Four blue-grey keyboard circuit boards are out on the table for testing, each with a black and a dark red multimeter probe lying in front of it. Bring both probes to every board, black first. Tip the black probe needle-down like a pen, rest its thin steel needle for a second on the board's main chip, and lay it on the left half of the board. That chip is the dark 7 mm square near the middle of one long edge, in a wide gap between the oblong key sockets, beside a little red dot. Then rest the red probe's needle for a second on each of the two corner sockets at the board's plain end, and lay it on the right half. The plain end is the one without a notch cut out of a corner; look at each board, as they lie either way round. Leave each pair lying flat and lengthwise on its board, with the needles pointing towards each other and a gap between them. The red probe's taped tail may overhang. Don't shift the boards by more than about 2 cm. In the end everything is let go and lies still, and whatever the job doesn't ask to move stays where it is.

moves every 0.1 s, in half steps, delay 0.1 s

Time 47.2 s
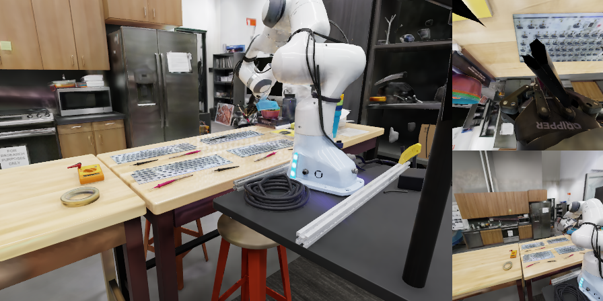C517 R528567639463579549419498442010e561455516

R504530603533498519490
R504546581524502515490
R500558552514504507490
R495562531508504502490
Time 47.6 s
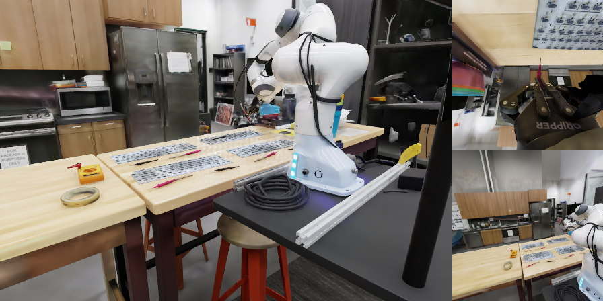C517 R529568651453567558421499439010e573467522

R492550520504504500490
R493538514
R495524511
R498518508
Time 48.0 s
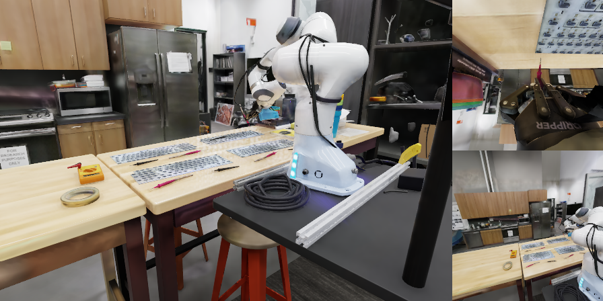C517 R529574653453565560421498439010e574473524

R497516505
R498518504
R496518503
R496518503
